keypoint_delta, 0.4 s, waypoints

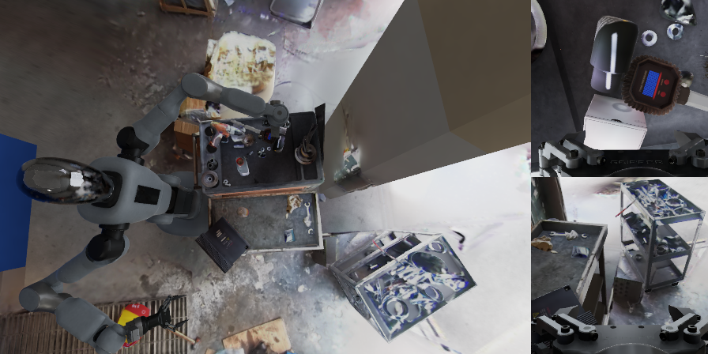R -364 1132 -405, 79 58 17, 21 0 -98, 102. L 54 1196 502, 5 97 23, -100 3 8, 102. Camera 1305, 0 98 18, 100 0 0

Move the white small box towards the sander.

L493530458539453612528460557
